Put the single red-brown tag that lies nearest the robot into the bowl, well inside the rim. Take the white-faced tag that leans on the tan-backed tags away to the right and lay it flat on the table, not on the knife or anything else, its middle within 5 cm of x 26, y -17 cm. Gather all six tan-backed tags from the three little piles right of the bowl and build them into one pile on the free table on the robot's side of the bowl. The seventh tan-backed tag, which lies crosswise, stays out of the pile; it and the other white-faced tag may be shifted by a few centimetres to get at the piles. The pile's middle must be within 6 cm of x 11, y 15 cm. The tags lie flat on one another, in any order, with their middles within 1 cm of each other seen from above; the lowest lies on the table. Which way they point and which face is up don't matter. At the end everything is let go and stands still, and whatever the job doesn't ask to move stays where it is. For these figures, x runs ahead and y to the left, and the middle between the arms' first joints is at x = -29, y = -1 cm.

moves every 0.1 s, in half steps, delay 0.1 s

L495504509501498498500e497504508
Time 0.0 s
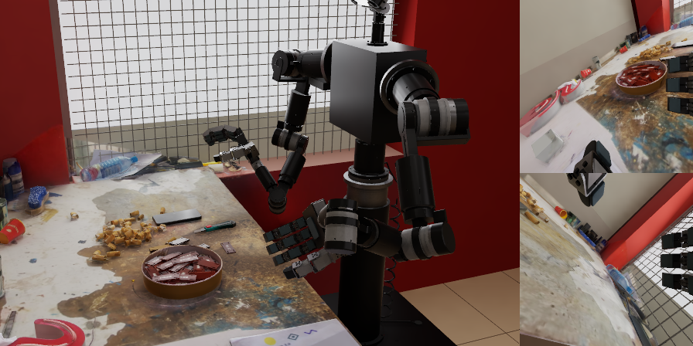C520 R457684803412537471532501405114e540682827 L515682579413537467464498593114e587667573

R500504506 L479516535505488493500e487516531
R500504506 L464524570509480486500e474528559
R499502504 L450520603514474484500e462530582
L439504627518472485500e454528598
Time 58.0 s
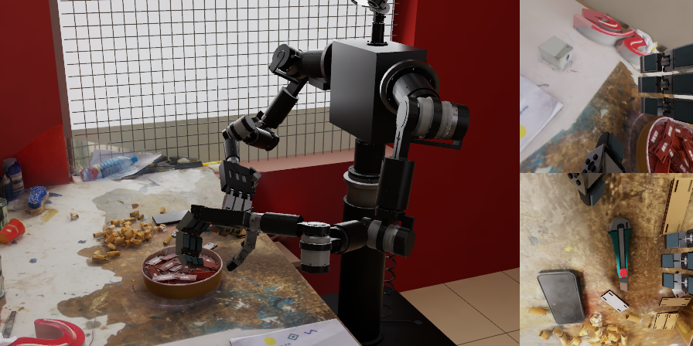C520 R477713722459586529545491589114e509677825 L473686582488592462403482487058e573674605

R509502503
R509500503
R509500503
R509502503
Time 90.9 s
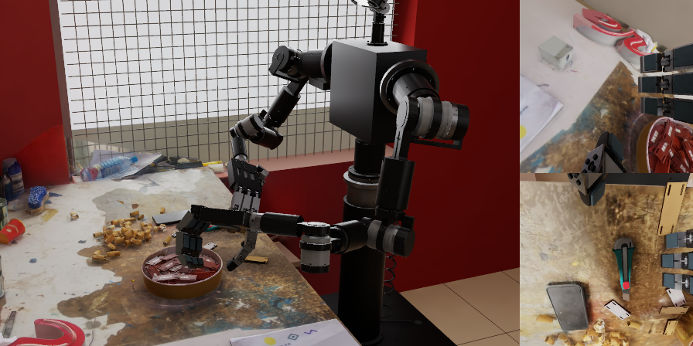C520 R483713727459587529544491589114e513678831 L473686582488592462403482487058e573674605

R505502504
R506500502
R506500502
R504500501
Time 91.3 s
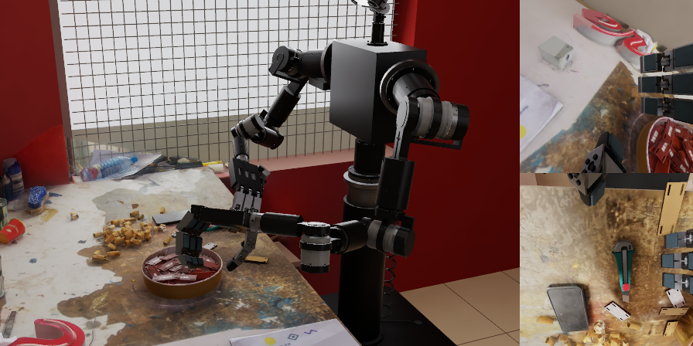C520 R484713728459587529544491589114e513678832 L473686582488592462403482487058e573674605

R506500502
R506500502
R506500502
hold
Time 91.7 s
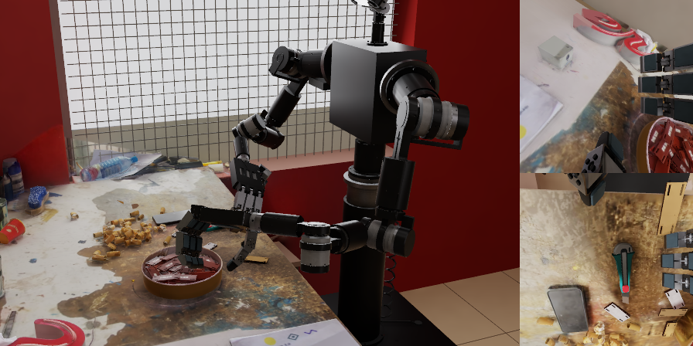C520 R486713728459587529544491589114e514678832 L473686582488592462403482487058e573674605

hold
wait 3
R509502505
R516502508
R518502509
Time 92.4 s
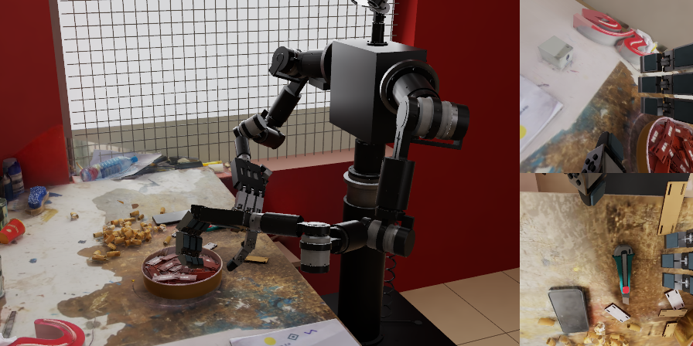C520 R487713729459586529544491589114e515678833 L473686582488592462403482487058e573674605

R509502505
R504502501
hold
hold
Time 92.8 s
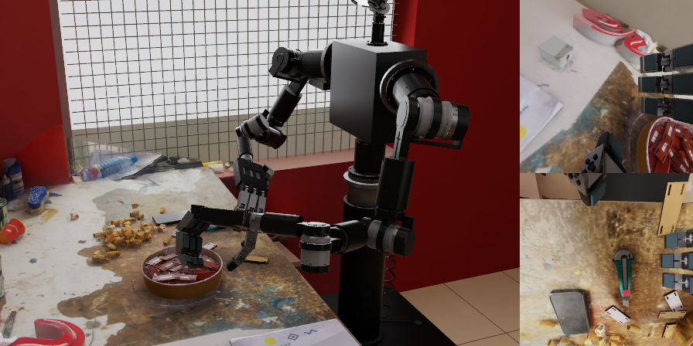C520 R488713729459587529544491589114e516678834 L473686582488592462403482487058e573674605

R494498498
R489498496
R491498497
R494472498
R496446499
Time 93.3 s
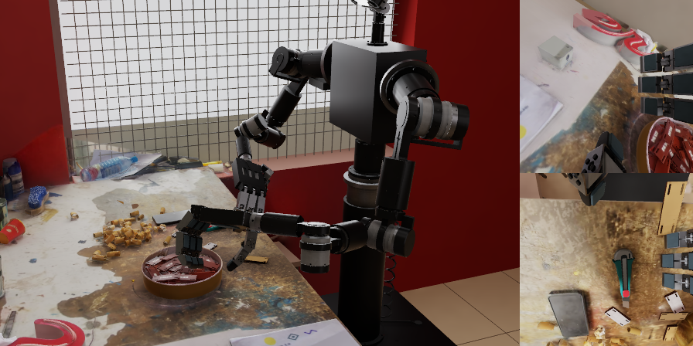C520 R488712729460587530544489589114e515678833 L473686582488592462403482487058e573674605

R496464499
R496490499
hold
hold
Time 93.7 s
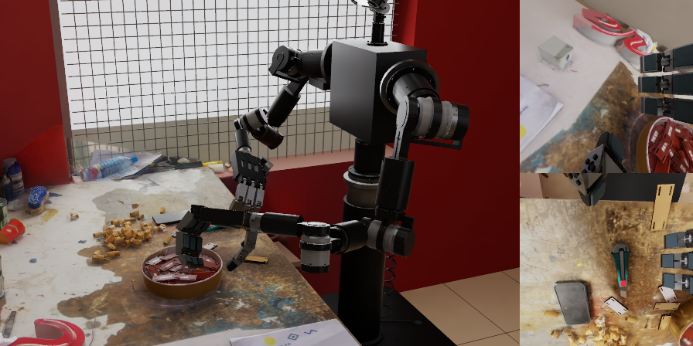C520 R487706729460587529544491589114e512678831 L473686582488592462403482487058e573674605

R500476500500500500460
R500450500500500500460
R498464499499498502480
R496490499499498502473
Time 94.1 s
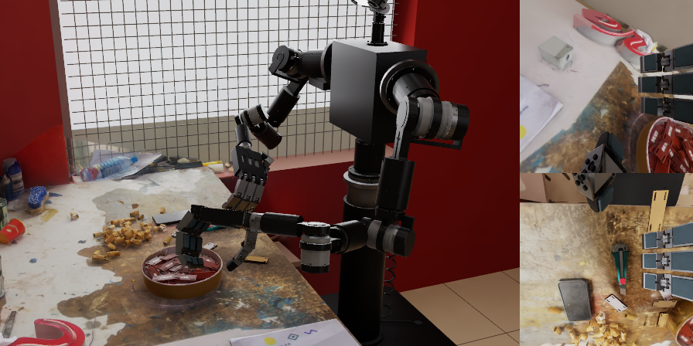C520 R487700729460587529544491589042e511677830 L473686582488592462403482487058e573674605

R500500500500500500507
hold
hold
hold
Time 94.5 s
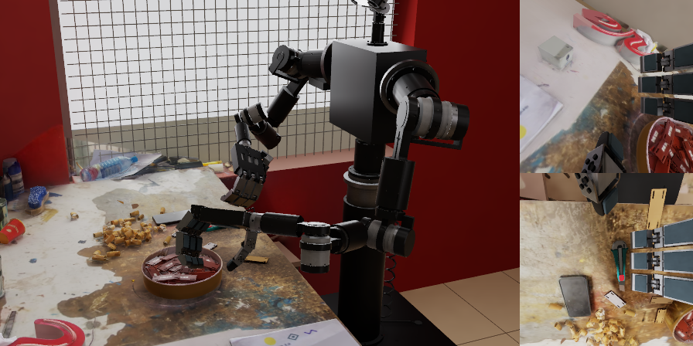C520 R487700729460587529544490589049e510677830 L473686582488592462403482487058e573674605

R503504499500496500500e498500499
R513514492501488498500e491498495
R528528482503476497500e482498485
R539536476503466497500e474496478
R548538473501458496500e467492473
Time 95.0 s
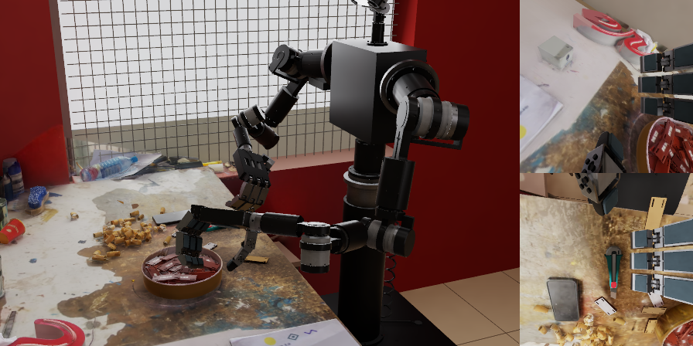C520 R492706726456586524528488595049e507676827 L473686582488592462403482487058e573674605

R551538470499454496500e462490469
R551534472496452492500e457486467
R547528475493452491500e455484467
R540518476488456491500e457480467
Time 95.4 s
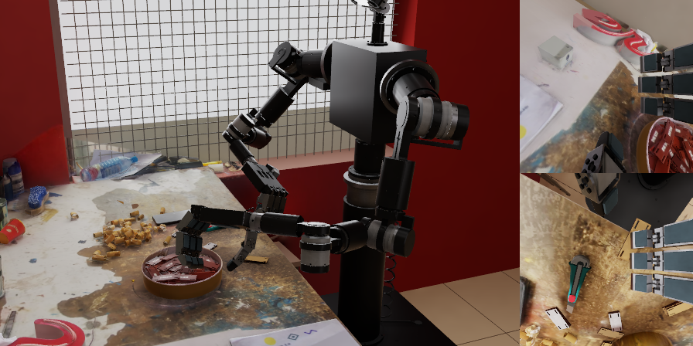C520 R502714720454588505493490599049e498674821 L473686582488592462403482487058e573674605

R532508476484462490500e458480470
R521500478483468489500e459478472
R512494479484474490500e462478476
R504490482486482491500e470480478
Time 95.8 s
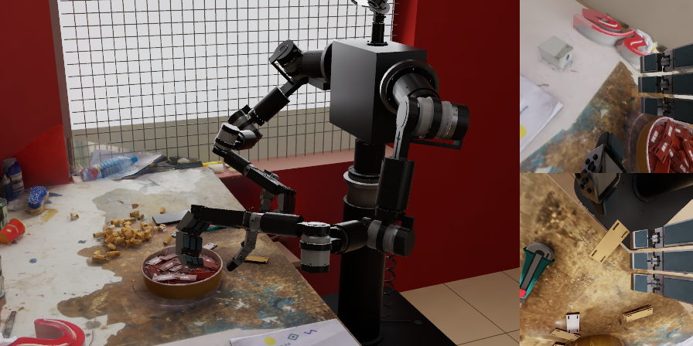C520 R507715716461590484468503595049e491670816 L473686582488592462403482487058e573674605

R501488485488488493500e479486486
R500492494493494495500e488492493
R501496498e494496498
hold
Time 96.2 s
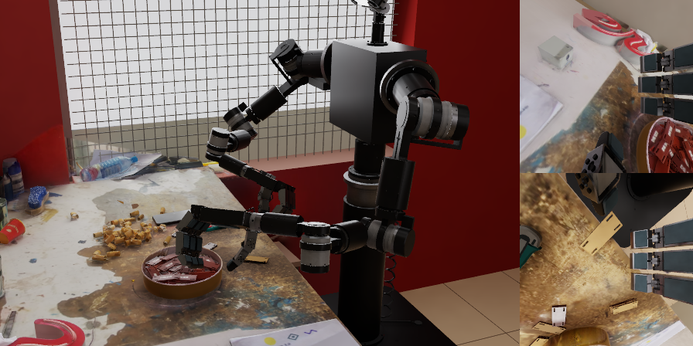C520 R507713714465591476463510592049e487667813 L473686582488592462403482487058e573674605

hold
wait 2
R499518497e501500496
R495548496e503502491
R494554498e504502489
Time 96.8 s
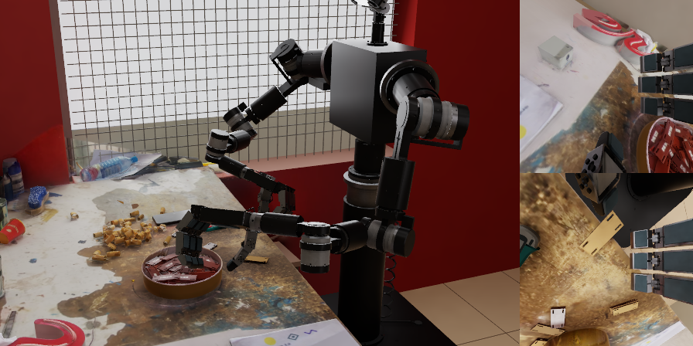C520 R506718713465590476463510592049e487667812 L473686582488592462403482487058e573674605

R497526501e502502494
R500506500
hold
hold
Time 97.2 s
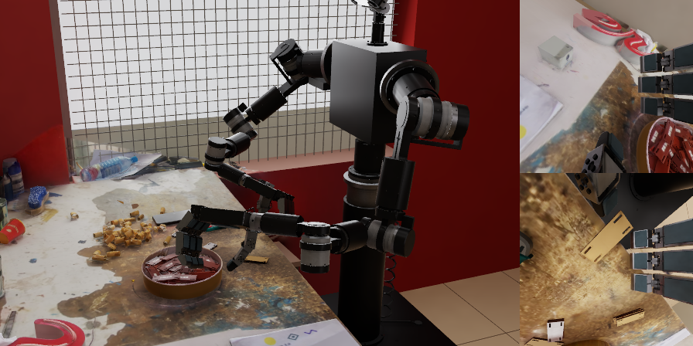C520 R506722713465591476463510592049e487668811 L473686582488592462403482487058e573674605

hold
R501498498500500500475
R499498497499500502475
hold
hold
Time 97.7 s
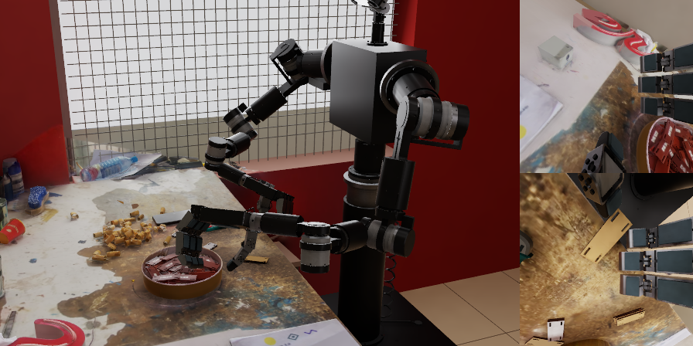C520 R506722713465590476463510592024e487668811 L473686582488592462403482487058e573674605

hold
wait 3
R500480500
R500460500
R478450490
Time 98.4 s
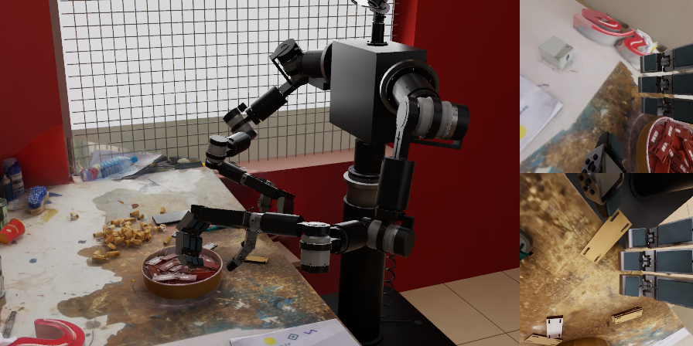C520 R507718713465590476462510592024e486667811 L473686582488592462403482487058e573674605

R457448484
R470468489
R492490497
hold
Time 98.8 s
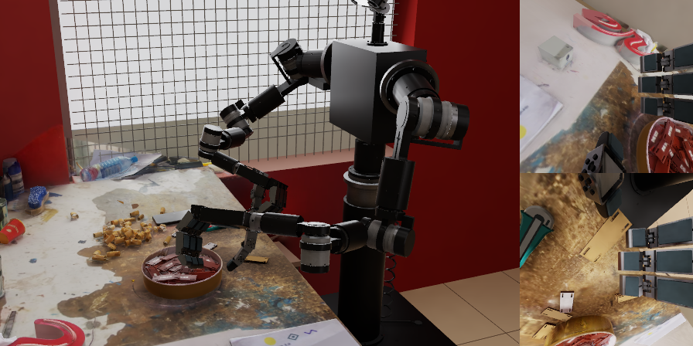C520 R501710710464590475463511592024e483664808 L473686582488592462403482487058e573674605

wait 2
R498500482500504500500e506502489
R493500436498516499500e519510464
R492496382494532498500e540516438
R492492346491544495500e560520417
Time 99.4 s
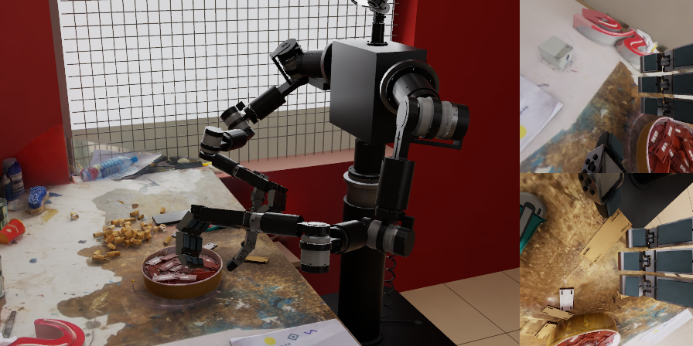C520 R499710698462590479474512596024e488666801 L473686582488592462403482487058e573674605

R497490333493550491500e579518405
R507494341497552486500e591512401
R517498359498550482500e595504409
R528504389502542484500e589498424
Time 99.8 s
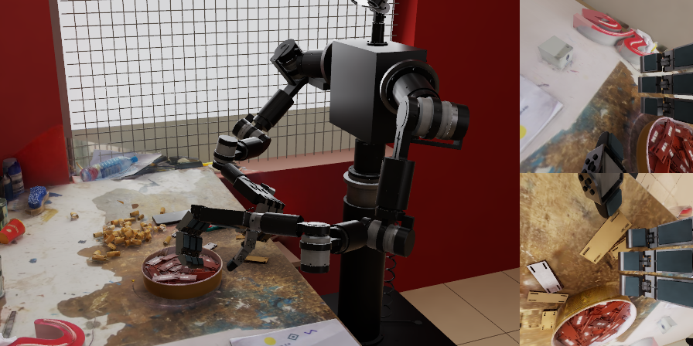C520 R499709665464593490513516598024e504668784 L473686582488592462403482487058e573674605

R531506420503532486500e574494442
R523504453501518492500e548494466
R511502483501508496500e519498488
hold
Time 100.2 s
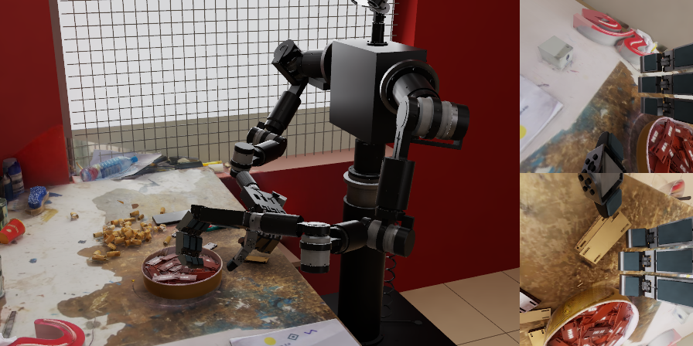C520 R504710654470595496529513595024e515667775 L473686582488592462403482487058e573674605

hold
hold
hold
R498512499e501498496
R498534499e506494489
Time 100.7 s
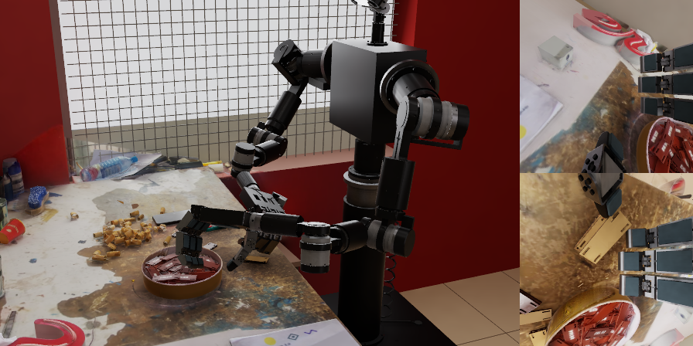C520 R503711654470595496530513595024e516667774 L473686582488592462403482487058e573674605

R502536501e508494490
R502518501e504498495
hold
hold
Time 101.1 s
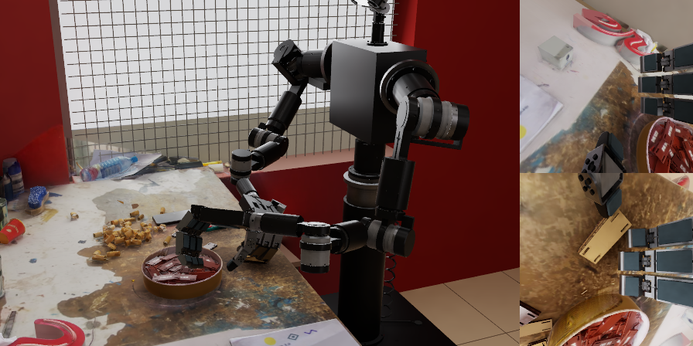C520 R503716654470595497530512595024e516666773 L473686582488592462403482487058e573674605

hold
hold
R502500501500500500520
R500500500500500500520
R500500500500500500505
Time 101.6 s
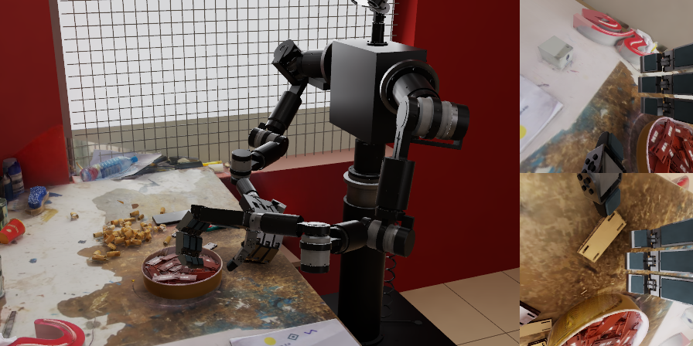C520 R503716654470595497530512595045e516666773 L473686582488592462403482487058e573674605

hold
hold
hold
hold
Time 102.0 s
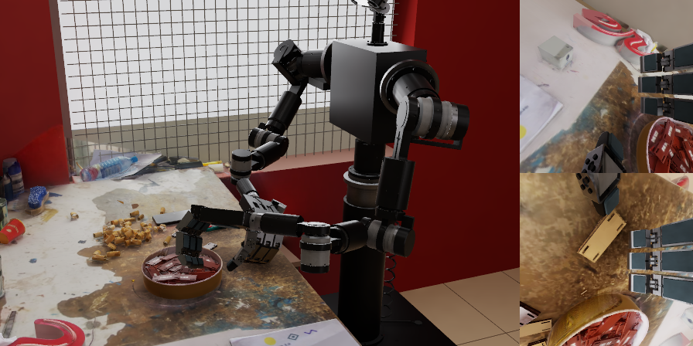C520 R503716654470595497530512595043e516667774 L473686582488592462403482487058e573674605

hold
R499496502
R499494504
R499456504
R499420502
R496448501
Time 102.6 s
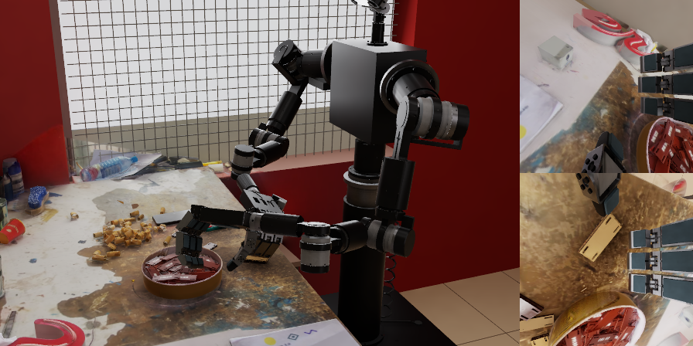C520 R504707655471596497530512595043e517667774 L473686582488592462403482487058e573674605

R496488499
hold
hold
hold
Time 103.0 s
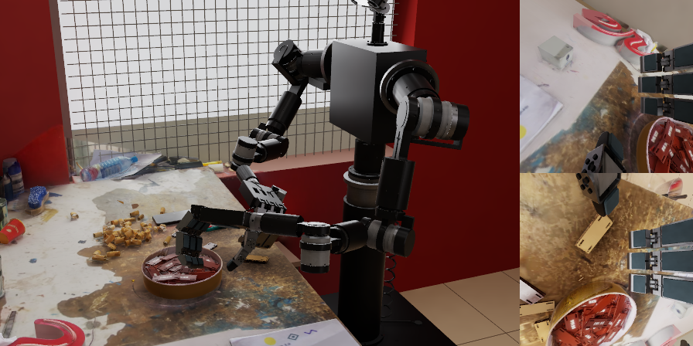C520 R503704654470595497530513594043e516668775 L473686582488592462403482487058e573674605

hold
R479480522500500500540
R458460544500500500540
R447456553499500502518
R445456552499500502505
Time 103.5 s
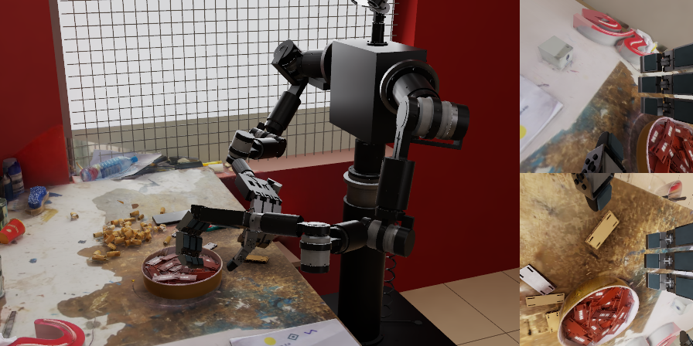C520 R496698661470595496530513594087e513669779 L473686582488592462403482487058e573674605

R468476529
R491494507
hold
hold
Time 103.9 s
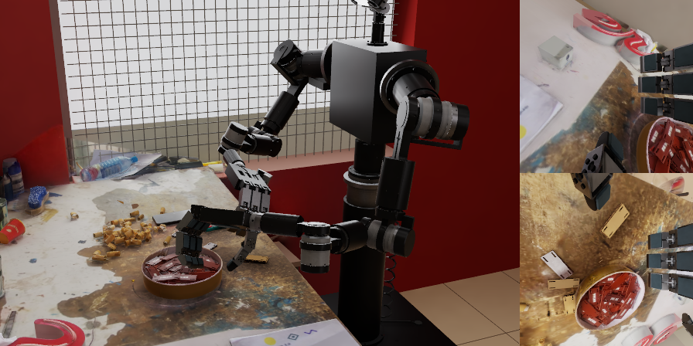C520 R492695665470595496530513594088e510669781 L473686582488592462403482487058e573674605

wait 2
R493496495498502499500e499498497
R473484480490510498500e500496494
R447470459480520497500e500494489
R417458448474530495500e500490483
R391458450473540492500e501488479
R368466459474550490500e504486478
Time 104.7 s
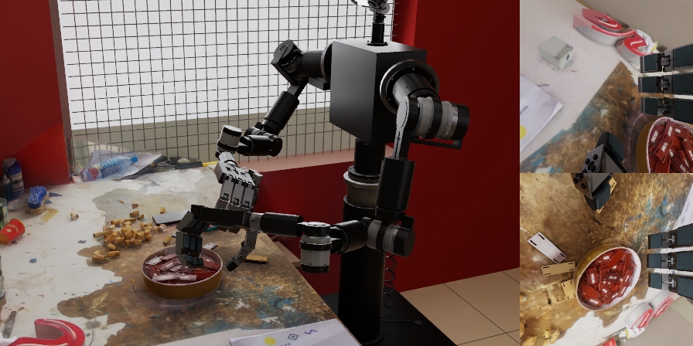C520 R475688656470594486550528582088e510668779 L473686582488592462403482487058e573674605

R354482475479558488500e504486476
R351506495488562487500e504484476
R360536517497562484500e504484476
R381562535506558479500e504484476
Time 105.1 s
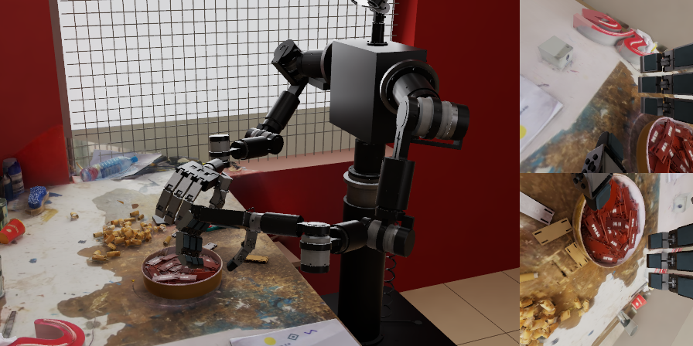C520 R443689654471595490582530549088e511664774 L473686582488592462403482487058e573674605

R410580548511552476500e504484478
R439588550515544478500e504486482
R468584546516534478500e502488484
R488566534514522479500e502490488
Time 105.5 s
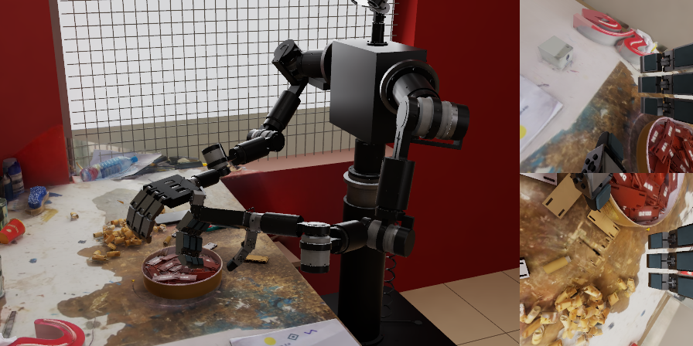C520 R429707665486599508597512521088e512662770 L473686582488592462403482487058e573674605

R497540520509512488500e500494494
R497514509503504497500e501498498
hold
hold
